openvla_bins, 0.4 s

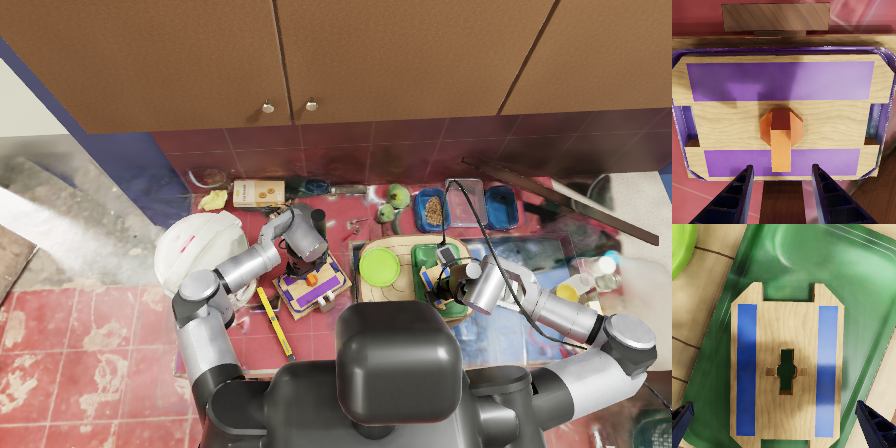R 308 173 1209, -12 10 99, 92 -37 15, 103. L -75 146 1254, 0 40 91, 84 -50 22, 39. Camera 1307, -1 -41 -91

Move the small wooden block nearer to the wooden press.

134 126 131 124 131 130 255 127 127 128 129 127 128 98
